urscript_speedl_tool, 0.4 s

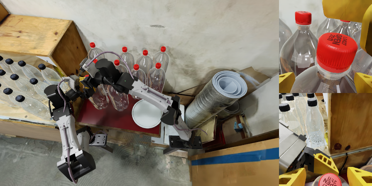R -268 544 403, -89 30 35, 37 -1 93, 48. L -276 619 409, 62 9 78, 78 -13 -61, 72. Camera 913, 1 87 49, 100 -1 0

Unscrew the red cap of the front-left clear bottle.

speedl(in_tool([0.000, -0.003, 0.000, -0.06, 0.00, 0.01]), a=5) # right
rq_move(131) # right
speedl(in_tool([-0.001, 0.000, 0.001, 0.00, 0.00, 0.00]), a=5) # left
rq_move(67) # left
